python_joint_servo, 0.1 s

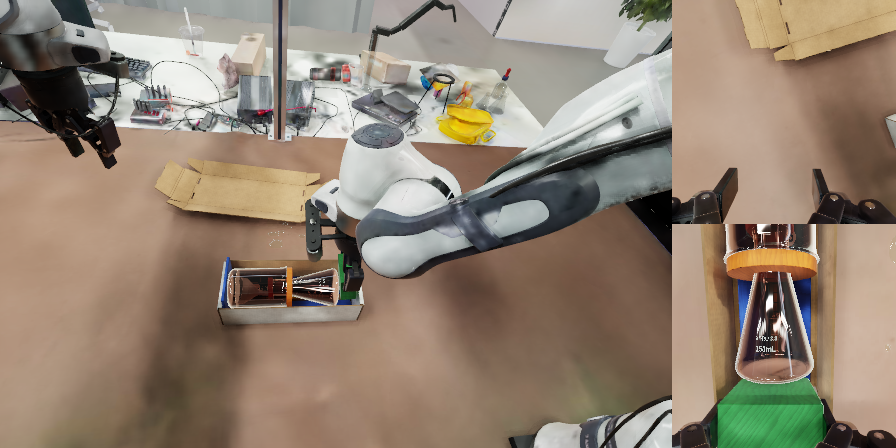R joints 36 14 11 -129 -6 141 -38, 364 -134 113, -1 -3 -100, 100 -2 -1, 73. L joints -23 1 2 -119 1 120 4, 515 341 281, 0 0 -100, -41 -91 0, 64. Camera 3 2 717, 63 -16 -76, -9 -99 13
right.servo_j([0.621, 0.251, 0.196, -2.244, -0.107, 2.464, -0.670])
right.gripper.move(0.073)
left.servo_j([-0.393, 0.010, 0.029, -2.084, 0.013, 2.098, 0.061])
left.gripper.move(0.064)

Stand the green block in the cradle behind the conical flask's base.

right.servo_j([0.618, 0.265, 0.193, -2.277, -0.115, 2.528, -0.674])
right.gripper.move(0.033)
left.gripper.move(0.065)
